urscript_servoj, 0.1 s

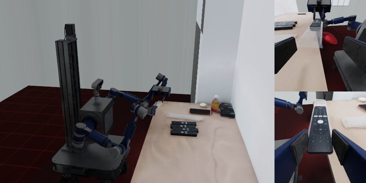R joints -14 72 82 -86 89 107 -20, 491 -114 65, 16 86 -49, 98 -18 1, 42. L joints -160 -83 94 -78 -96 103 34, 515 151 61, -12 -96 -24, -99 12 1, 86. Torso joints 0. Base. Camera 770 -1820 856, -20 92 -34, 98 21 0
servoj([-0.2430, 1.2544, 1.4244, -1.5036, 1.5549, 1.8740, -0.3537]) # right
rq_move(132) # right
servoj([-2.7885, -1.4488, 1.6355, -1.3572, -1.6679, 1.8060, 0.5847]) # left
rq_move(0) # left
set_torso([0.000])
set_base([0.000, 0.000, 0.0000])

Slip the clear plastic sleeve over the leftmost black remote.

servoj([-0.2441, 1.2508, 1.4121, -1.5502, 1.4974, 1.8401, -0.2841]) # right
rq_move(255) # right
servoj([-2.7963, -1.4335, 1.6289, -1.3396, -1.6788, 1.8188, 0.5949]) # left
rq_move(1) # left
